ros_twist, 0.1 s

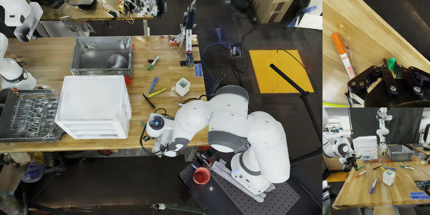R 461 277 6, 17 -2 -99, 0 100 -2, 17. Camera 114 499 1229, 34 -28 -90, -62 -78 1

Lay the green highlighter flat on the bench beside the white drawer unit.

twist: {linear: {x: 0.000, y: 0.000, z: 0.000}, angular: {x: 0.00, y: 0.00, z: 0.00}}
gripper: {position: 0.000}
